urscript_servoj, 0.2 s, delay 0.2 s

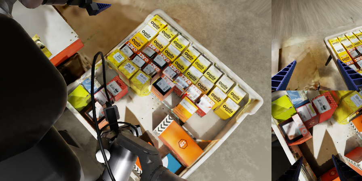R joints -58 -49 105 -123 -13 50 -37, 190 -55 124, 19 41 -89, 91 -42 0, 72. L joints 3 23 15 -108 47 50 118, 443 321 245, 80 -21 -56, -26 -97 -1, 103. Camera 147 -193 1104, 17 20 -96, 75 -66 0
servoj([-1.0078, -0.8470, 1.8300, -2.1507, -0.2225, 0.8654, -0.6454]) # right
rq_move(77) # right
servoj([0.0485, 0.3952, 0.2589, -1.8925, 0.8153, 0.8793, 2.0508]) # left
rq_move(0) # left

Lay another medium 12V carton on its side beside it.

servoj([-1.0313, -0.8823, 1.8782, -1.9836, -0.1965, 0.2917, -1.0037]) # right
rq_move(73) # right
